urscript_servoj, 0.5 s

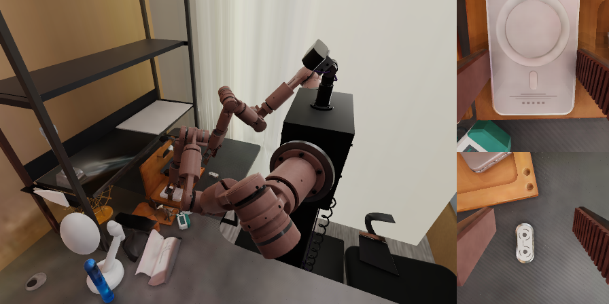R joints -43 107 69 -93 -5 122 47, 400 -103 87, 35 -5 -94, -13 -99 0, 62. L joints -134 -111 133 -73 -9 104 -68, 472 110 27, 25 0 -97, 6 -100 1, 66. Camera -43 740 778, 31 -76 -56, -93 -38 0
servoj([-0.7565, 1.8636, 1.1992, -1.6177, -0.0806, 2.1302, 0.8213]) # right
rq_move(61) # right
servoj([-2.3445, -1.9399, 2.3200, -1.2764, -0.1496, 1.8114, -1.1862]) # left
rq_move(50) # left

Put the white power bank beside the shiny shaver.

rq_move(62) # right
rq_move(13) # left
